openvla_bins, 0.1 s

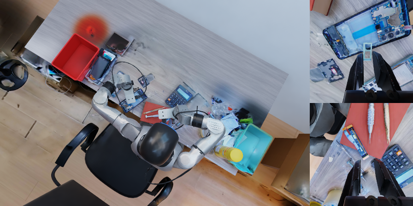R 89 67 1121, -20 17 96, -9 -98 15, 21. L -141 -54 1200, 5 33 94, -96 26 -4, 13. Camera 1218, 0 -15 -99

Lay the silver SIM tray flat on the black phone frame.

128 128 128 128 128 128 65 130 129 129 129 128 130 0
